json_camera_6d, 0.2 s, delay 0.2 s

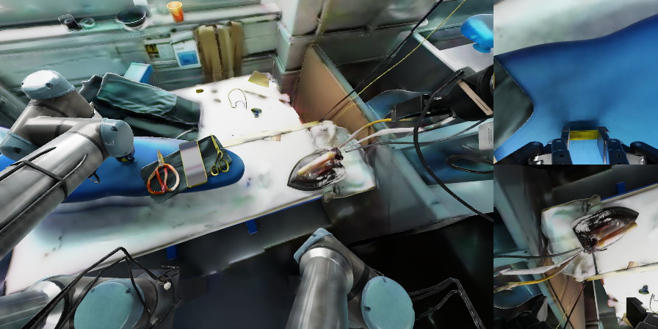R 370 -106 448, 0 2 100, -100 1 0, 87. L -417 -21 692, 1 47 88, -99 -12 7, 35. Camera 751, -1 -47 -88
{"right": {"position": [0.370, -0.106, 0.448], "rotation": [0.013, 1.000, -0.016, -1.000, 0.013, 0.000], "gripper": 0.087}, "left": {"position": [-0.417, -0.021, 0.692], "rotation": [-0.144, 0.875, -0.463, -0.989, -0.124, 0.074], "gripper": 0.035}}

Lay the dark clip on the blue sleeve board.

{"right": {"position": [0.370, -0.106, 0.448], "rotation": [0.012, 1.000, -0.016, -1.000, 0.013, 0.000], "gripper": 0.087}, "left": {"position": [-0.417, -0.018, 0.696], "rotation": [-0.144, 0.875, -0.463, -0.990, -0.124, 0.074], "gripper": 0.000}}
